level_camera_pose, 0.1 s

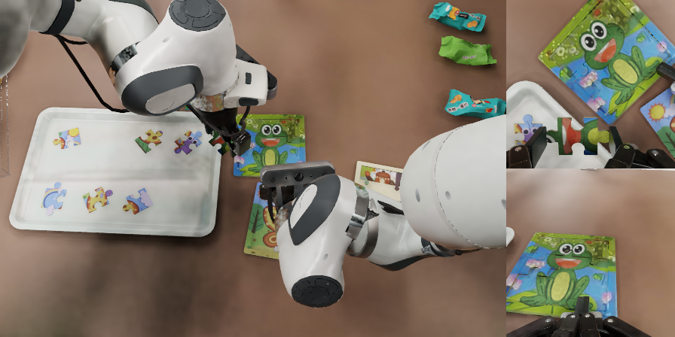R 59 842 383, -5 62 78, 100 0 7, 0. L -70 786 428, 2 100 0, 69 -1 -73, 68. Camera 861, -1 91 42, 100 1 0
R515710346495562578600500507000 L483696357502600500569499427068

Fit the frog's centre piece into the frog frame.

R515715345495565576600499507000 L501704362500600500522500402028
